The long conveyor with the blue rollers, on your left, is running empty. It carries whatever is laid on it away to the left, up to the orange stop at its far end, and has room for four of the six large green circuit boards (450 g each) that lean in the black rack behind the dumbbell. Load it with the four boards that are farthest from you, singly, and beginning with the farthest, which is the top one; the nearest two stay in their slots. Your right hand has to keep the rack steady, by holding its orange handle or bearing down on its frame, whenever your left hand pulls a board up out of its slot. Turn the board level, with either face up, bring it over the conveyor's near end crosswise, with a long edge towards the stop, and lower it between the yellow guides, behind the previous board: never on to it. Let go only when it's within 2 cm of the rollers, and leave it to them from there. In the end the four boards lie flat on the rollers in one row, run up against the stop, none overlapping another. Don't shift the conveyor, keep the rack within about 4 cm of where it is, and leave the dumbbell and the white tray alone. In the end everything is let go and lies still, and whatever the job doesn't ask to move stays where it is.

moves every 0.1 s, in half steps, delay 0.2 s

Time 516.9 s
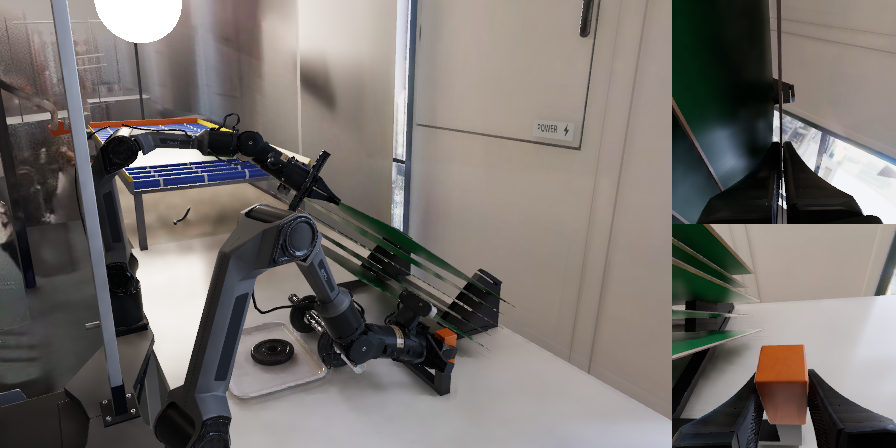C517 R550627472578536550552506415031 L499574539584554503551418527002

R500504500 L506484510
R500504500 L495474504
R500504500 L485464499
R500504500 L471456491502498496499
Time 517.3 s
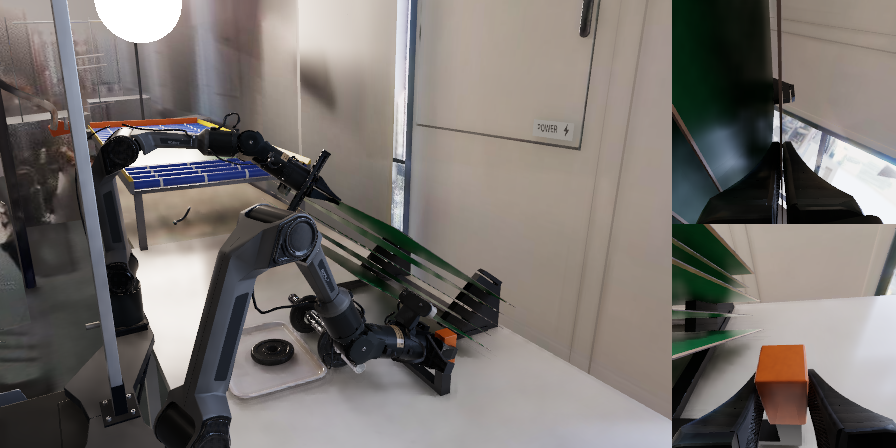C517 R550627472578536550552506415031 L499574539584554503552419527002

R500504500 L461448483
R500504500 L445436472
R500504500 L434426462
R500504500 L421416452501502494499
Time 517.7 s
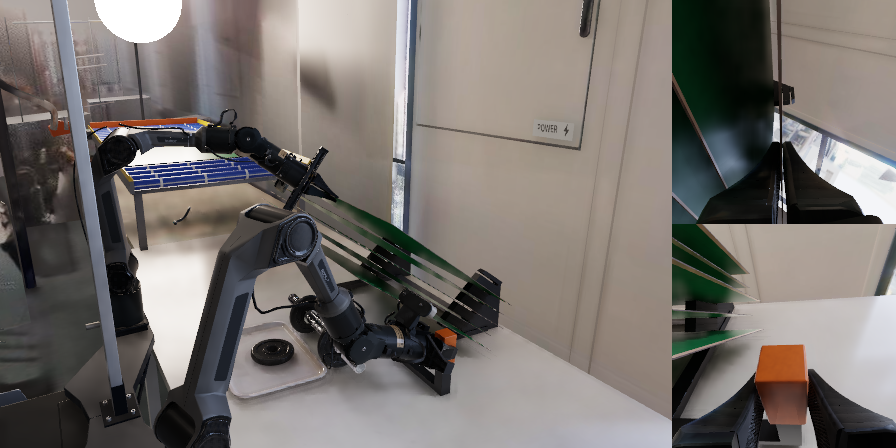C517 R550627472578536550552506415031 L496572539583555505552419527002

R500504500 L414408444501502494499
R500504500 L418410446504504484499
R500504500 L425414450508506477499
R500504500 L443424466518508462499
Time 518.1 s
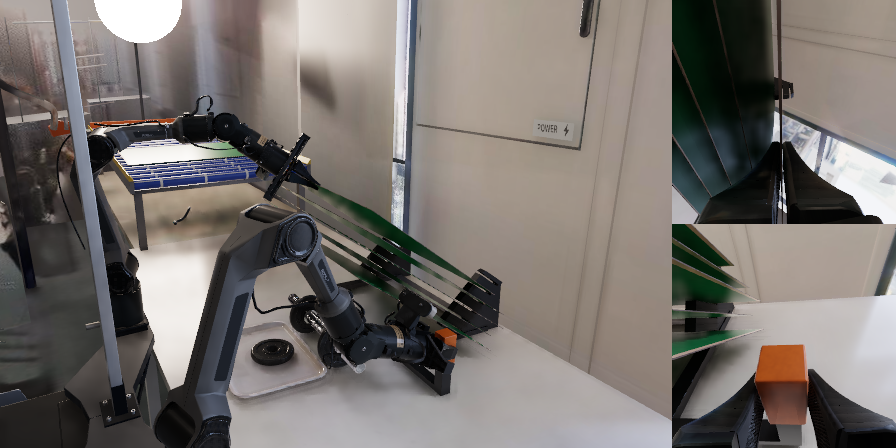C517 R550627472578536550552506415031 L485564535583556506552420528002

R500504500 L461414483525506446499
R500504500 L469412499530502437499
R500504500 L473402508532500429499
R500504500 L470398513535498428499
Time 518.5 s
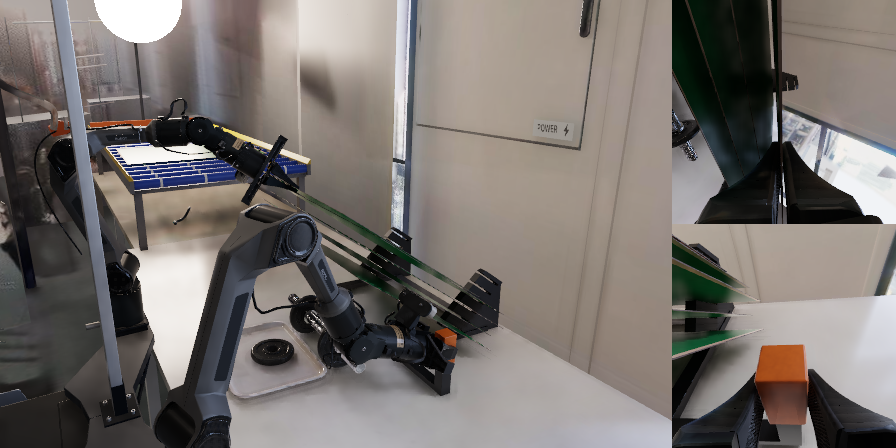C517 R550627472578536550552506415031 L475565531587549506547415524002

R500506500 L465396517537494429499
R500504500 L464398519531492435499
R500504500 L465398517530492441499
R500504500 L470398513526494448499
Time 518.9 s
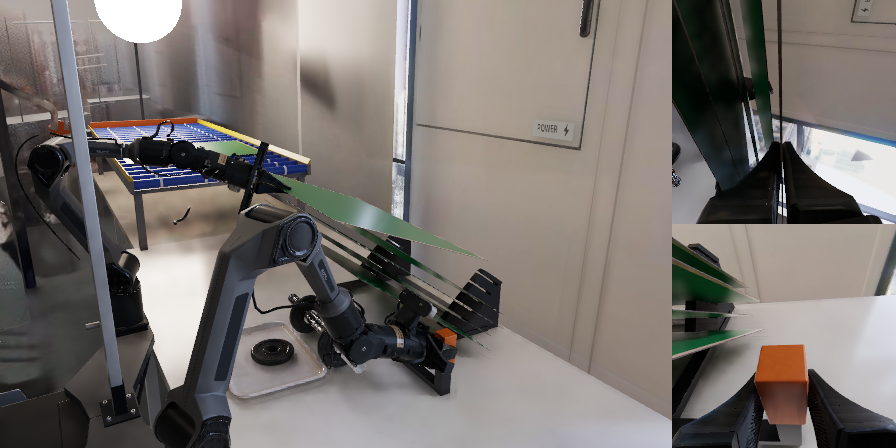C517 R550627472578536550552506415031 L471566534594532512530406514002

R500504500 L473398508525496454499
R500504500 L479398500522498460499
R500504500 L486398497518500464499
R500504500 L489398496517500466499
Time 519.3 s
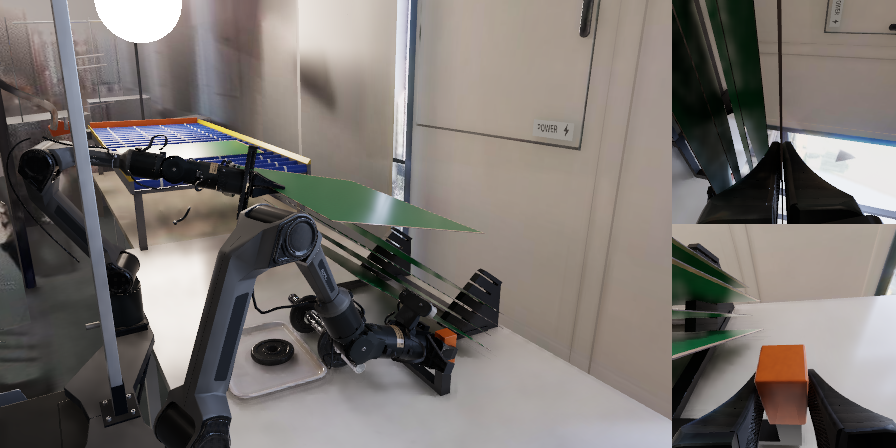C517 R550627472578536550552506415031 L468566536596520518519402508002

R500504500 L489400496516500467499
R500504500 L489400496516500467499
R500504500 L489400496514500467499
R500504500 L491408495513500468499
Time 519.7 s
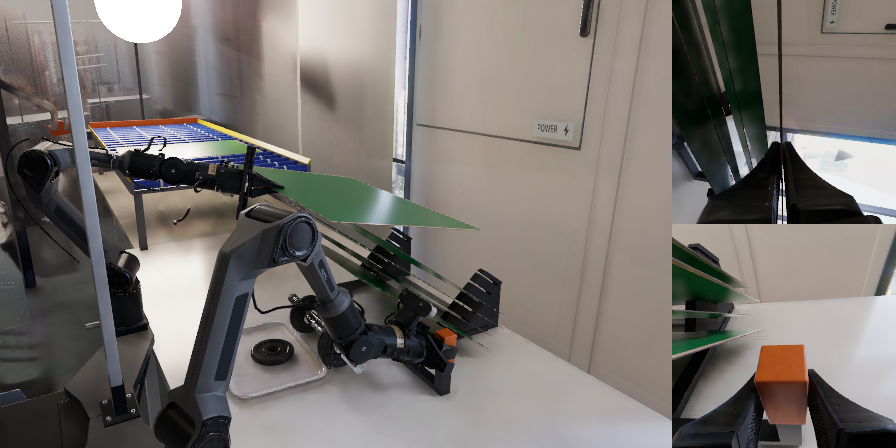C517 R550627472578536550552506415031 L468565536596520518519402507002

R500504500 L495426497509500475499
R500504500 L498454499504500484499
R500504500 L500484500501500494499
R500504500 L503506499
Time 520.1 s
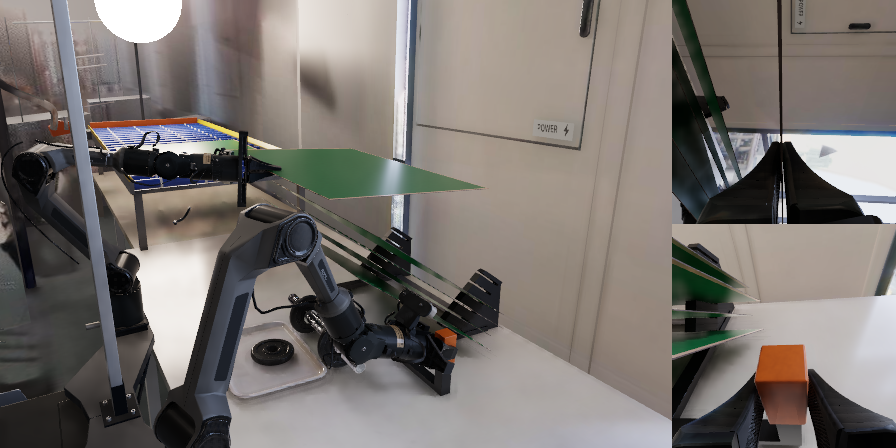C517 R550627472578536550552506415031 L467552536598504519504400501002

R500504500 L504514497
R500504500 L503514499
R500504500 L503512499
R500504500 L503512499
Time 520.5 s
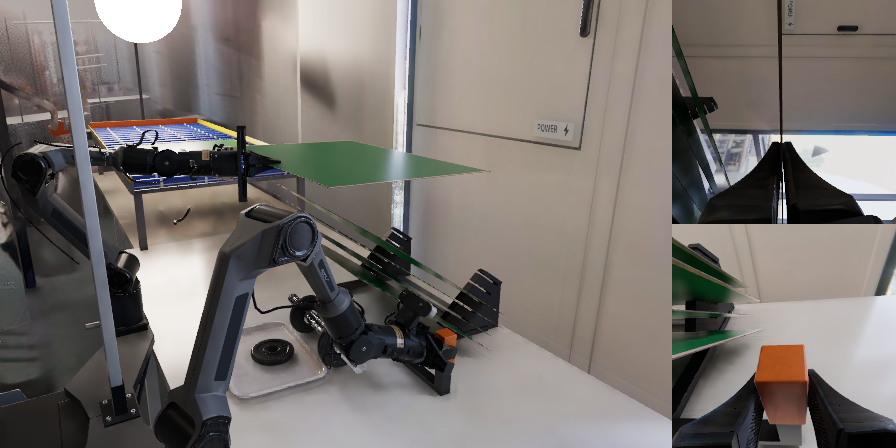C517 R550627472578536550552506415031 L467551536598502519502400502002

R500504500 L503510499
R500504500 L502508501
R500504500 L502504501
R500504500
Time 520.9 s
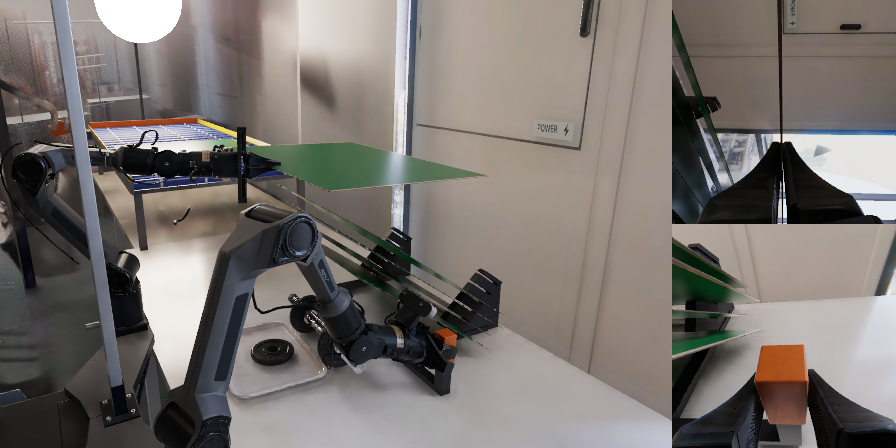C517 R550627472578536550552506415031 L467553536598504519504400501002

R500504500
R500504500
R500504500
R500504500
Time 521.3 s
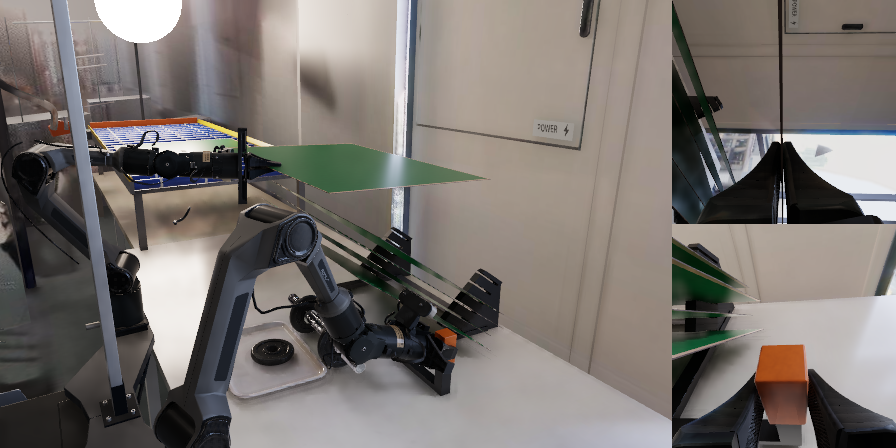C517 R550627472578536550552506415031 L467553536598504519504400501002

R500504500
R500504500
R500504500
R500504500
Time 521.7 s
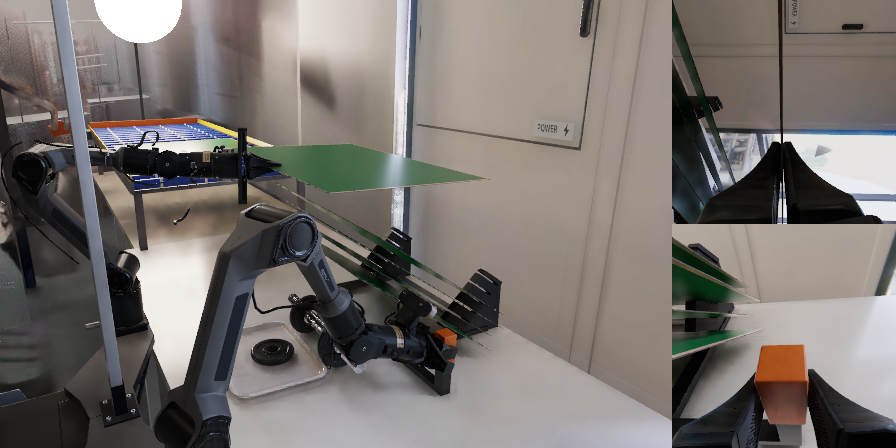C517 R550627472578536550552506415031 L467553536598504519504400501002

R500504500 L503498515500494500499
R500504500 L505496532500490500499
R500504500 L510494560499480497499
R500504500 L510486585497474496499
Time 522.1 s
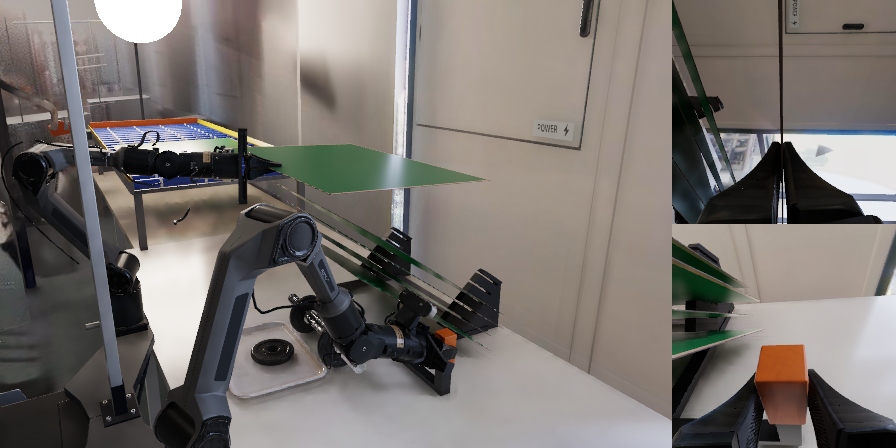C517 R550627472578536550552506415031 L467554537598505520505400501002

R500504500 L508480614500464496499
R500506500 L505474635501458494499
R500504500 L500472653502454492499
R500504500 L494474665503450490499
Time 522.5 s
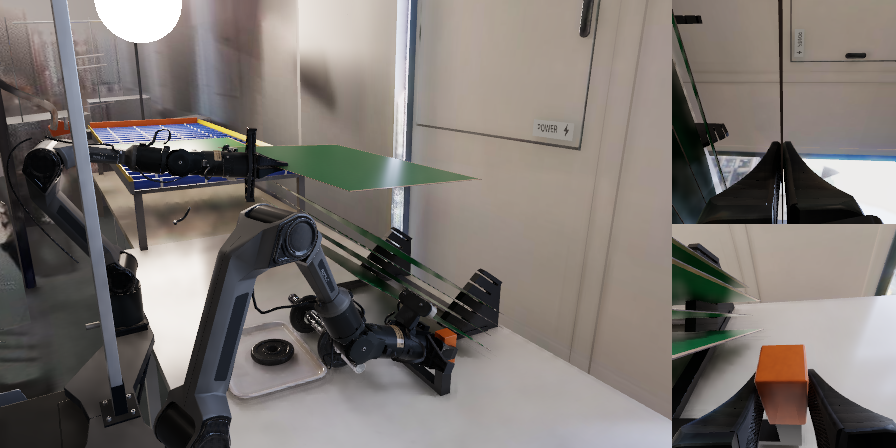C517 R550627472578536550552506415031 L469555551594507533507400502002

R500504500 L483478671502450492499
R500504500 L476480672504450493499
R500504500 L467482669503452495499
R500504500 L461484666503454495499
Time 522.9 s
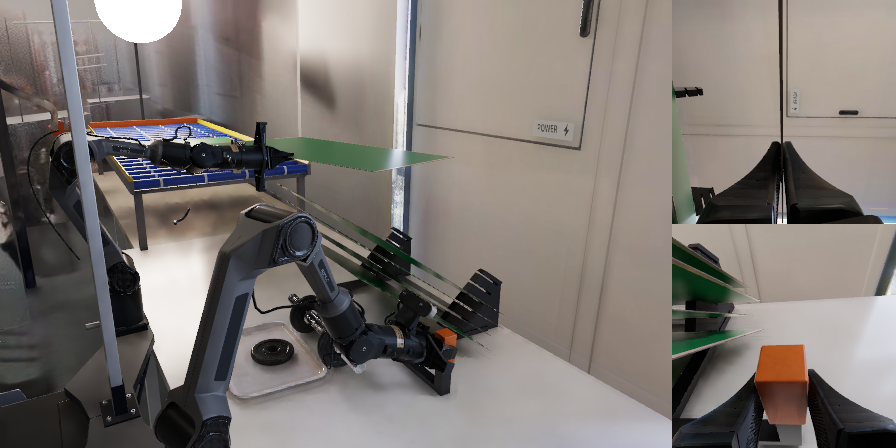C517 R550627472578536551552506415031 L469554581580505560504400504002

R500504500 L453488664503454495499
R500504500 L447490663503454495499
R500504500 L437492660505456496499
R500504500 L432494657505456496499
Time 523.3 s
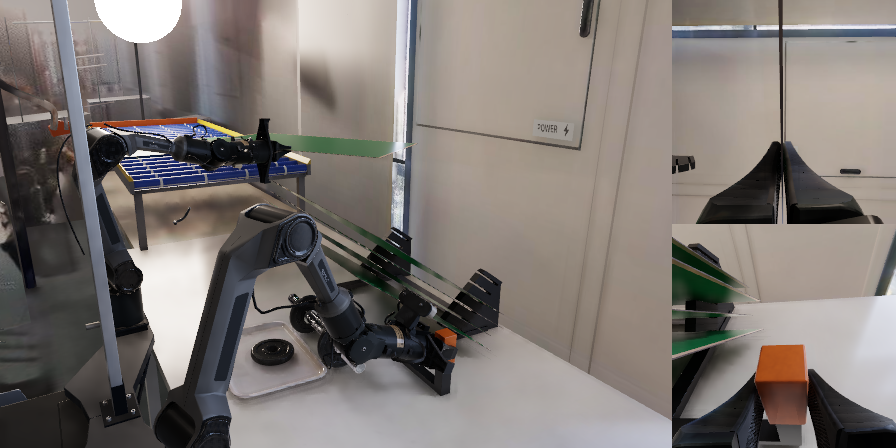C517 R550627472578536551552506415031 L464554609562504578502400504002

R500504500 L425498653504458497499
R500504500 L421500648504458497499
R500504500 L415504643504458497499
R500504500 L409506640505460498499
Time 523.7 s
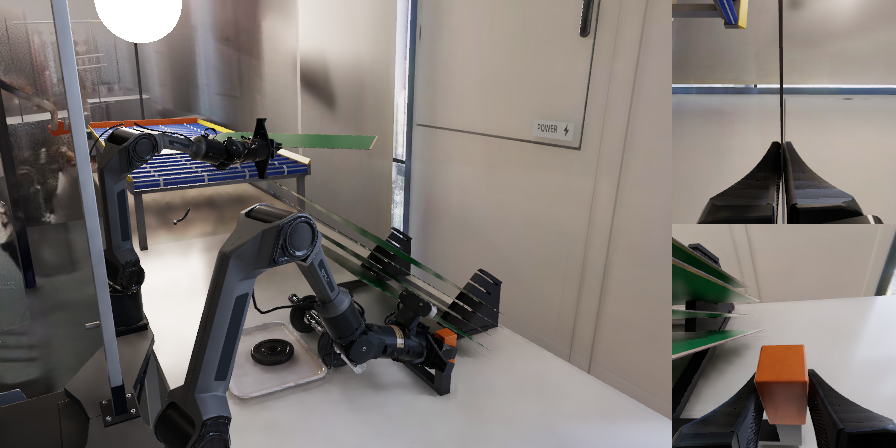C517 R550627472578536551552506415031 L455557633544503590501400503002

R500504500 L403510634504460500499
R500504500 L401512630504462500499
R500504500 L396516623503462499499
R500504500 L393518619503464499499
